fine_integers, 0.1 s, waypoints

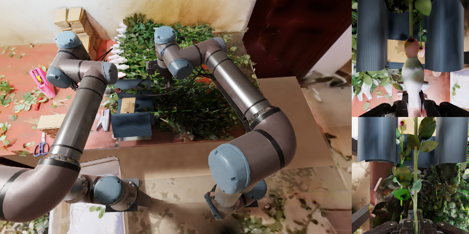R 466 42 1078, 0 0 -100, 100 4 0, 6. L 449 378 1084, 0 0 -100, -100 -4 0, 18. Camera -102 15 1847, 46 0 -89, -3 -100 -1
46620,4244,107835,21679,22658,11,550,44904,37766,108424,-22678,21731,-35,1780

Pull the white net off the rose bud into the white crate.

46604,4243,107849,21560,22753,-44,0,44719,41830,108629,-22697,21700,-20,0
